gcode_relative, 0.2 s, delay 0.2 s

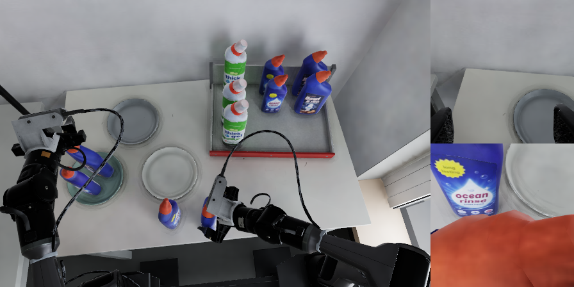R 167 16 143, 26 61 -74, 92 -40 -1, 93. L 355 353 346, 87 14 -47, 16 -99 0, 65. Camera 18 12 974, 39 -3 -92, -8 -100 0

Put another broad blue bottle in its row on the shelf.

T1 G91 G1 X0.1 Y-0.2 Z-3.6 A0.0 B0.0 C0.0 S93.3
T2 G91 G1 X0.0 Y0.0 Z0.0 A0.0 B0.0 C0.0 S66.5
